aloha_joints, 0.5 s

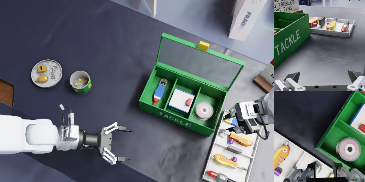R joints 51 51 -102 85 31 5 -60, 518 -177 122, 1 25 -97, 83 54 14, 29. L joints -13 -19 97 -112 -52 -20 7, 356 80 51, 34 -84 -42, -93 -37 -1, 89. Camera 170 -13 1026, 35 15 -92, 38 -92 0
[-0.234, -0.327, 1.701, -1.947, -0.900, -0.349, 0.117, 0.99, 0.897, 0.899, -1.781, 1.486, 0.550, 0.085, -1.048, 0.33]

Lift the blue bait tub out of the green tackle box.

[-0.230, -0.329, 1.701, -1.946, -0.900, -0.350, 0.114, 1.00, 0.890, 1.221, -1.740, 1.426, 0.178, 0.280, -0.997, 0.39]
